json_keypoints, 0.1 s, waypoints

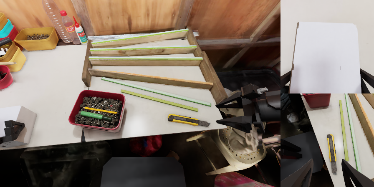R 368 -228 169, 20 68 -70, 96 -29 -1, 53. L 350 518 69, 55 10 -83, 20 -98 2, 99. Base. Camera 219 25 535, 52 0 -85, 0 -100 0
{"right": {"points": [344.1, -310.0, 253.6, 333.2, -217.7, 169.5, 402.9, -238.9, 168.7]}, "left": {"points": [283.0, 506.9, 168.5, 361.4, 459.9, 70.4, 337.7, 576.9, 68.1]}, "base": [0.0, 0.0, 0.000]}

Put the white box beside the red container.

{"right": {"points": [344.1, -310.2, 253.4, 332.9, -217.8, 169.2, 403.3, -239.4, 168.3]}, "left": {"points": [284.4, 507.2, 169.4, 362.1, 460.1, 70.7, 338.0, 577.6, 68.6]}, "base": [-0.1, 0.0, 0.000]}
